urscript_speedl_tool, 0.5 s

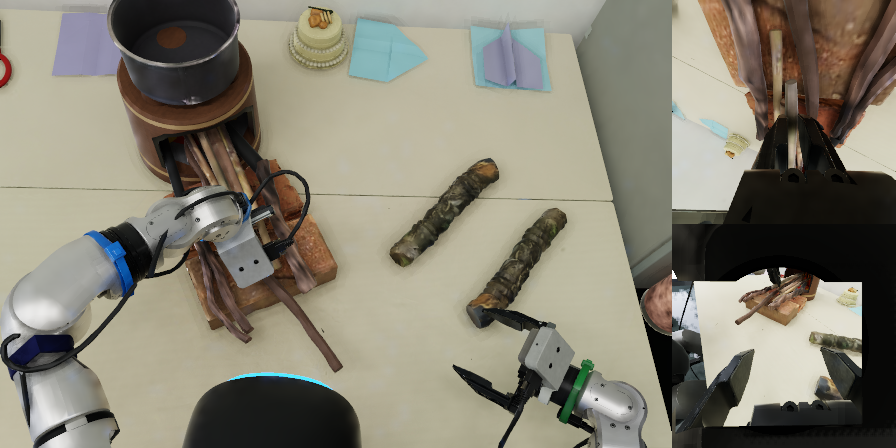R 230 719 206, -79 31 52, 52 -11 85, 79. L -75 750 373, 13 92 36, -88 28 -39, 9. Camera 847, 7 89 45, 100 -7 0

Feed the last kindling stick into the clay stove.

speedl(in_tool([0.000, 0.000, 0.000, 0.00, 0.00, 0.00]), a=5) # right
rq_move(1) # right
speedl(in_tool([0.000, 0.003, 0.011, 0.02, 0.03, 0.00]), a=5) # left
rq_move(178) # left
